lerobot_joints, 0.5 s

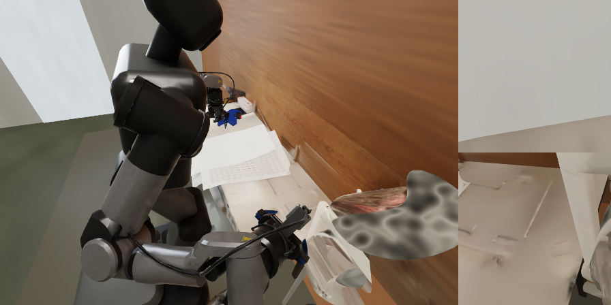R joints 28 -17 -39 -126 94 -73 43, 264 -314 204, 70 46 -55, 40 -89 -22, 101. L joints -2 65 -6 -84 -104 -77 8, 257 470 77, -1 -17 -99, -100 4 0, 101. Camera 0 -574 752, 24 74 -63, 95 -31 0
{"right_j1.pos": 28.4, "right_j2.pos": -17.5, "right_j3.pos": -39.2, "right_j4.pos": -125.5, "right_j5.pos": 93.7, "right_j6.pos": -72.5, "right_j7.pos": 43.1, "right_grip.pos": 100, "left_j1.pos": -2.2, "left_j2.pos": 64.9, "left_j3.pos": -5.6, "left_j4.pos": -84.0, "left_j5.pos": -104.3, "left_j6.pos": -77.5, "left_j7.pos": 8.3, "left_grip.pos": 100}

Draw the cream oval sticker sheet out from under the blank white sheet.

{"right_j1.pos": 33.6, "right_j2.pos": -21.5, "right_j3.pos": -20.2, "right_j4.pos": -139.3, "right_j5.pos": 110.8, "right_j6.pos": -65.4, "right_j7.pos": 66.7, "right_grip.pos": 100, "left_j1.pos": -2.2, "left_j2.pos": 64.9, "left_j3.pos": -5.6, "left_j4.pos": -84.0, "left_j5.pos": -104.3, "left_j6.pos": -77.5, "left_j7.pos": 8.2, "left_grip.pos": 100}
